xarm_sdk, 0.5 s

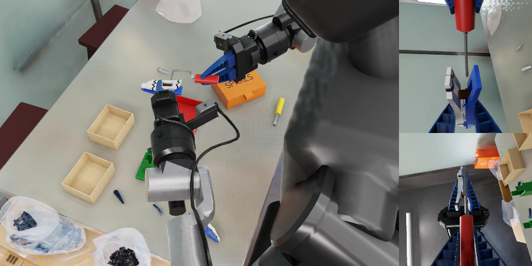R 313 -185 242, 57 82 -7, -14 2 -99, 16. L 406 -124 235, 52 -85 -9, -13 2 -99, 19. Camera 85 414 937, 22 -53 -82, -92 -38 0
right.set_servo_cartesian([313.4, -184.7, 242.5, -93.8, 7.1, -35.0])
right.set_gripper_position(134)
left.set_servo_cartesian([405.8, -123.8, 234.5, -95.2, -5.7, -147.8])
left.set_gripper_position(162)

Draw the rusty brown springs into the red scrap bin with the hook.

right.set_servo_cartesian([313.9, -180.3, 242.4, -93.3, 7.0, -34.4])
right.set_gripper_position(0)
left.set_servo_cartesian([405.8, -123.6, 234.4, -95.2, -5.7, -147.8])
left.set_gripper_position(0)
